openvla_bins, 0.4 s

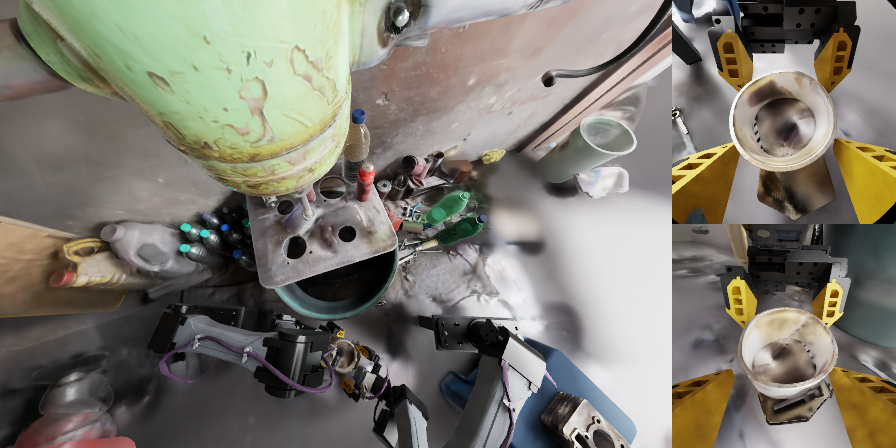R 54 488 675, -78 -29 56, 51 -81 29, 92. L -8 450 691, 66 62 42, -53 79 -32, 93. Camera 569, -3 -37 -93

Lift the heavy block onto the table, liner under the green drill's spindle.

128 128 128 128 128 128 255 128 129 128 128 128 128 255
